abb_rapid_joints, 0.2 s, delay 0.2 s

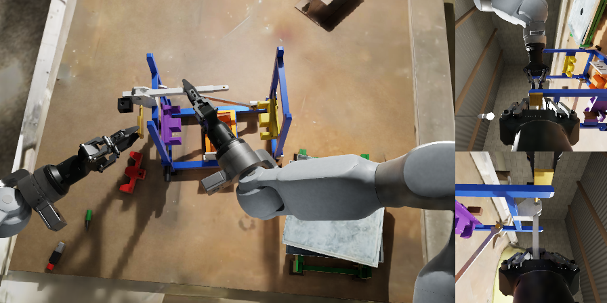R joints -148 -85 77 98 40 -36 52, 588 185 305, 79 61 -3, 1 4 100, 12. L joints -11 6 83 -103 31 -32 -39, 465 274 313, 62 -78 0, 0 0 -100, 30. Camera 156 56 1149, 32 3 -95, 8 -100 0
T_ROB_R: MoveAbsJ [-148.1,-84.7,77.4,98.3,40.4,-36.3,51.6], vmax, fine, tool0;
T_ROB_R: g_MoveTo 12.0;
T_ROB_L: MoveAbsJ [-10.7,6.2,82.8,-103.4,31.2,-31.5,-38.9], vmax, fine, tool0;
T_ROB_L: g_MoveTo 29.6;

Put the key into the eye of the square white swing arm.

T_ROB_R: MoveAbsJ [-148.1,-84.6,77.3,98.5,40.5,-36.2,51.5], vmax, fine, tool0;
T_ROB_R: g_MoveTo 0.0;
T_ROB_L: MoveAbsJ [-10.9,5.2,82.5,-101.6,30.8,-32.4,-39.1], vmax, fine, tool0;
T_ROB_L: g_MoveTo 0.0;
